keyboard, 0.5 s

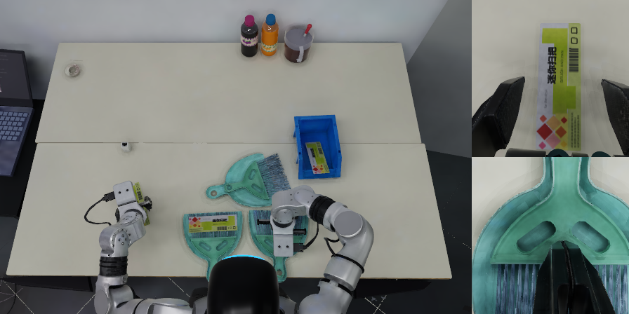R 98 1091 248, 0 96 -27, -100 1 1, 0. L -305 1077 351, -20 77 60, 95 0 32, 64. Camera 1117, -2 91 41, 100 2 0

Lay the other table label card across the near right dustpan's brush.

R> d6 r24 w10 e9 j1 z22 L> a1 f25 w1 x2
